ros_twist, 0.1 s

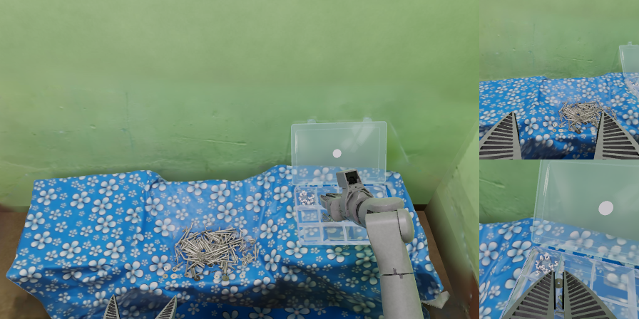R 688 -197 136, 68 20 -71, 28 -96 0, 11. L 329 259 260, 92 0 -40, -1 -100 -2, 119. Camera -11 41 1098, 66 1 -75, 0 -100 -2

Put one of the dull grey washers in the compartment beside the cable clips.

right_twist: {linear: {x: 0.074, y: -0.048, z: -0.091}, angular: {x: 0.00, y: 0.00, z: 0.00}}
right_gripper: {position: 0.006}
left_twist: {linear: {x: 0.000, y: 0.000, z: 0.000}, angular: {x: 0.00, y: 0.00, z: 0.00}}
left_gripper: {position: 0.119}
